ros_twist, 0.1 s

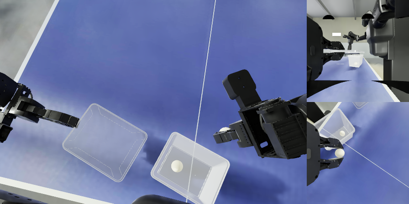R 313 -132 172, 13 8 -99, 57 -82 1, 38. L 246 308 179, -4 -100 0, -1 0 -100, 9. Camera 148 47 752, 34 8 -94, 22 -98 0

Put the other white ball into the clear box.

right_twist: {linear: {x: -0.154, y: 0.064, z: 0.015}, angular: {x: -0.07, y: 0.13, z: 0.11}}
right_gripper: {position: 0.032}
left_twist: {linear: {x: 0.000, y: 0.000, z: 0.000}, angular: {x: 0.00, y: 0.00, z: 0.00}}
left_gripper: {position: 0.000}
